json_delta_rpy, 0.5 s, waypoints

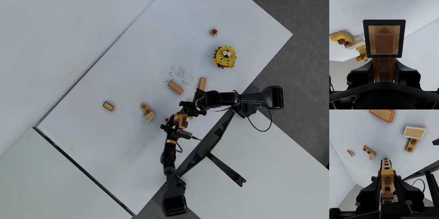R 231 -37 191, 17 51 -84, -87 -33 -37, 31. L 246 12 111, 47 -80 -38, 87 33 37, 31. Camera 284 52 1340, 3 -3 -100, -75 -66 0

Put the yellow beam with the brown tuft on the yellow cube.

{"right": {"position": {"x": 0.9, "y": -0.3, "z": 9.4}, "rotation": {"roll": -1.0, "pitch": -0.7, "yaw": 0.0}, "grip": 0.00}, "left": {"position": {"x": 1.7, "y": -0.4, "z": 2.9}, "rotation": {"roll": -0.9, "pitch": -0.1, "yaw": 0.4}, "grip": 0.00}}
